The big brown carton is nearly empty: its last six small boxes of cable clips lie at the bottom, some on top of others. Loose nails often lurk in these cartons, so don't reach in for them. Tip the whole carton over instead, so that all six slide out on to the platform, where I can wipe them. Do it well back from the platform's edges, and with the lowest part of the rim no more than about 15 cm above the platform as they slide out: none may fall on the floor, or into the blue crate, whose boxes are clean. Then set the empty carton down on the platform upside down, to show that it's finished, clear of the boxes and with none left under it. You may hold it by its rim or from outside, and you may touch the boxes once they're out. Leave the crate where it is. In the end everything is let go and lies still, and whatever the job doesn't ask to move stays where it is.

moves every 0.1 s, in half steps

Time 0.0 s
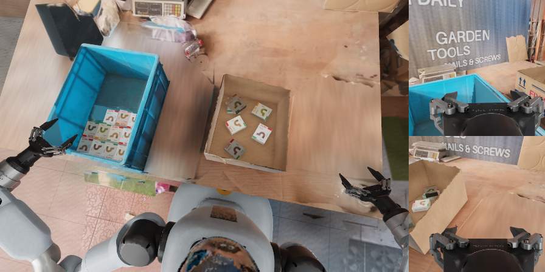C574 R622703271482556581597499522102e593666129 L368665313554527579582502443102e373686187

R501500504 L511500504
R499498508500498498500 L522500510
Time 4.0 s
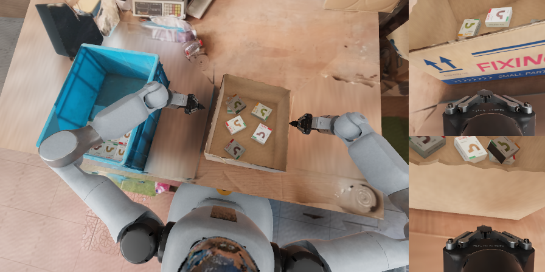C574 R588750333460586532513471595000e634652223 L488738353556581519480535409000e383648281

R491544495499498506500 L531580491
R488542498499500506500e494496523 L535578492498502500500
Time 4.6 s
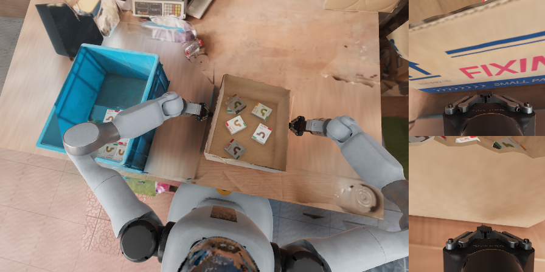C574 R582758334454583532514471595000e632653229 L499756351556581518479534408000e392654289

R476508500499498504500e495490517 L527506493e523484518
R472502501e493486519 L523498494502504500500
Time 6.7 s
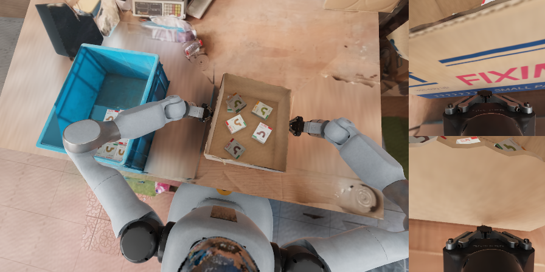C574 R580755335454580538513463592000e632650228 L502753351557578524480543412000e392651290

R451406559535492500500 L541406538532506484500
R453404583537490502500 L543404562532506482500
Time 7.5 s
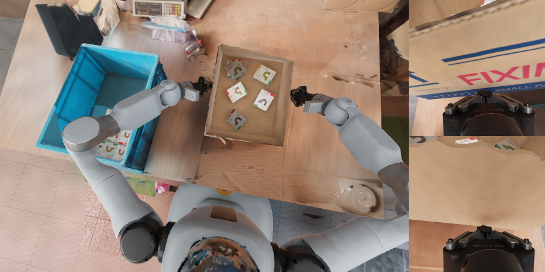C574 R581732374459565564506431573000e627648241 L503732386563559550486572432000e395649292

R454432611518492499500 L550426589515504491500
R452434610514492500500 L550428589513504494500
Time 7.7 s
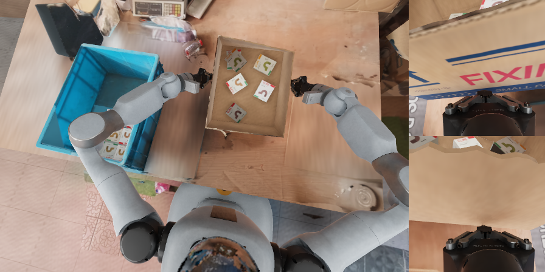C574 R582727384461562567504428569000e623648248 L503728396562557553487575435000e400649295

R452432610508492501500 L548424591510502496500
R451432608506494501500 L548422591506498497500
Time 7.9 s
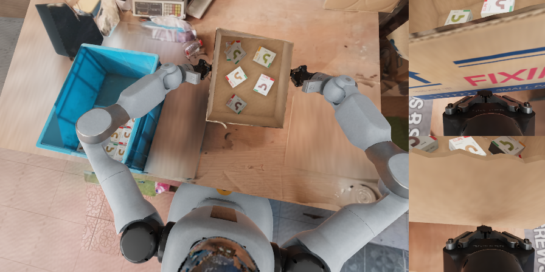C574 R582722395462562568503427568000e618648256 L503724406560558555487576436000e405649298

R450426602506496499500 L551414583506498497500
R447424592504496499500 L549406575506498497500
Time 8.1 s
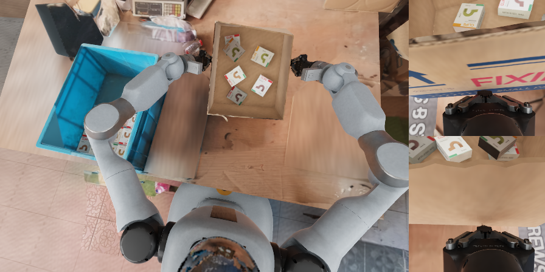C574 R582718404465563569503427568000e613647263 L503719415557558558487576436000e411648301

R442430554504494501500 L545416539505500495500
R441436522505492503500 L543428505505504495500
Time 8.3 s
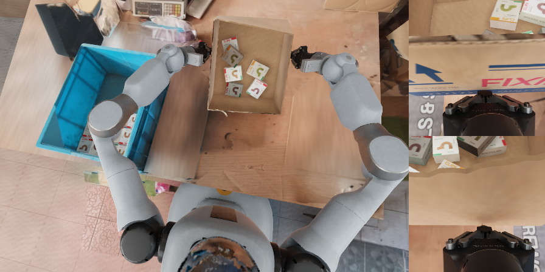C574 R582713409466563570502427568000e609646266 L503714420555558560488576437000e414646302

R444460503503492504500 L546452484501508494500
R441472502503492506500 L546466484501508494500
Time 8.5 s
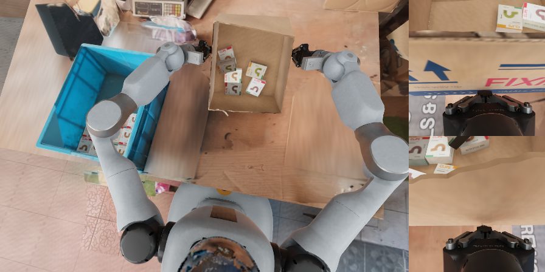C574 R582711409467564570502427568000e609645266 L503712420555558560488576437000e414645302

R441480500503490506500 L546472486501506494500
R443482499503490506500 L546474486501508494500
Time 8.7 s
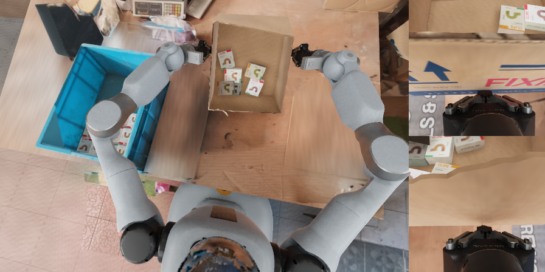C574 R582710409467564570502427568000e609644266 L503712420555558560488576436000e413645302

R443484499503490506500 L546474484501508494500
R443484499503490506500 L548474484503508493500
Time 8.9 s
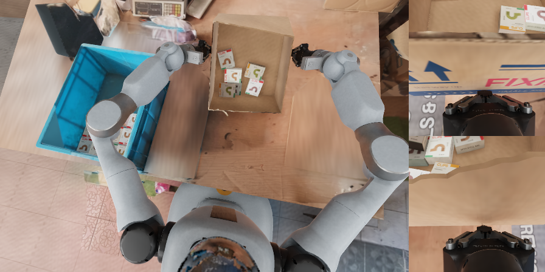C574 R582710409467564570502427568000e609644266 L503712420555558560488576436000e413645302

R443484499503490506500 L548474486503508493500
R443484499501490506500 L548474484501508494500
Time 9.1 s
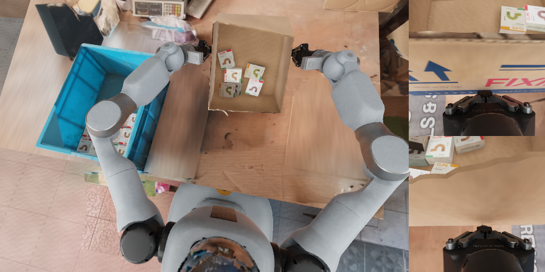C574 R582710409467564570502427568000e609644266 L503712420555558560489577437000e413645302

R443484499501490506500 L546474484501508494500
R443484499503490506500 L546474484501508494500
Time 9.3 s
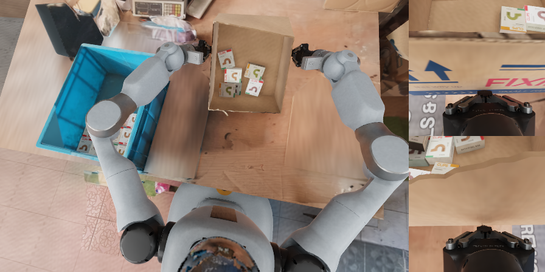C574 R582710409467564570502427568000e609644266 L503711420555558560489576436000e413645302

R443484501503490506500 L546476484501508494500
R443484501503490506500 L546474486501508494500
R441480488503490506500 L544470472501508494500
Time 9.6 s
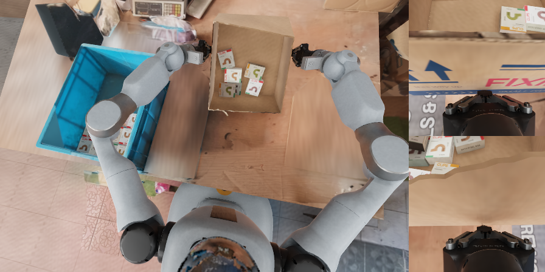C574 R582710409467564570502427568000e610644265 L503711419555558560489576436000e413645301

R439474474503490506500 L542464458501510492500
R435470440501488508500 L538454425500512490500
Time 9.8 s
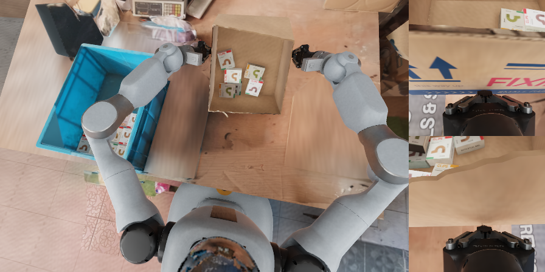C574 R581709405467563570503426568000e612643262 L502710416556558559489576436000e409643300

R433468414501486508500 L534450399500512490500
R429474394501484508500 L530456379500514490500
